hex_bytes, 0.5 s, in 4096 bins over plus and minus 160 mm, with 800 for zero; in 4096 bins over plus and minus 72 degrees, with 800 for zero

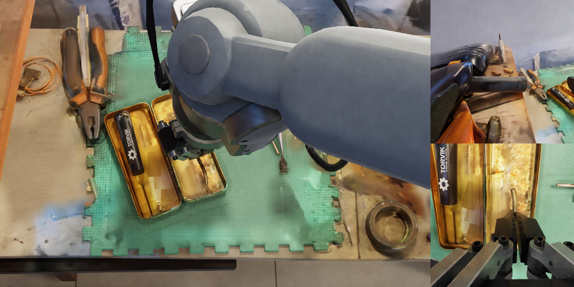R 18 671 247, -4 99 10, 93 0 38, 6. L -225 485 117, 9 27 96, 99 2 -10, 100. Camera 705, 6 93 36, 100 -6 0

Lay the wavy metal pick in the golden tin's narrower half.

7E97F98CB7FF800800FFF800800800800800800000
